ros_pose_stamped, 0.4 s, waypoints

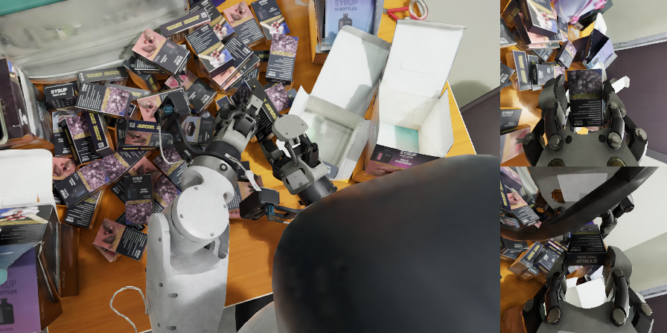R 382 -20 208, 94 34 9, 10 -52 85, 56. L 431 6 217, 73 -54 -42, 11 -52 85, 56. Camera 165 76 1022, 20 -5 -98, -26 -97 0
right_pose: {position: {x: 0.3818, y: -0.0202, z: 0.2078}, orientation: {x: 0.524, y: 0.424, z: 0.697, w: 0.244}}
right_gripper: {position: 0.0563}
left_pose: {position: {x: 0.4315, y: 0.0055, z: 0.2167}, orientation: {x: 0.807, y: 0.240, z: 0.327, w: 0.429}}
left_gripper: {position: 0.0560}

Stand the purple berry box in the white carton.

right_pose: {position: {x: 0.3816, y: -0.0202, z: 0.2071}, orientation: {x: 0.522, y: 0.426, z: 0.697, w: 0.246}}
right_gripper: {position: 0.0490}
left_pose: {position: {x: 0.4318, y: 0.0055, z: 0.2175}, orientation: {x: 0.806, y: 0.240, z: 0.327, w: 0.430}}
left_gripper: {position: 0.0737}
